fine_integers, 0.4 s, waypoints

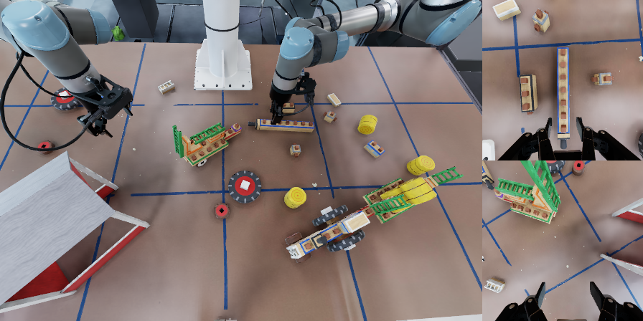R 423 -320 169, 0 0 -100, 86 -51 0, 87. L 326 191 70, 0 0 -100, 100 -9 1, 56. Camera 803 5 700, -42 7 -90, 6 100 5
42260,-31986,16941,-27323,-15474,-8,8702,32583,19067,7042,23188,21114,21,5578

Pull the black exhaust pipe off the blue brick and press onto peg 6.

42241,-32038,16919,-27322,-15487,8,8760,32636,19203,2570,23175,21251,-6,4296
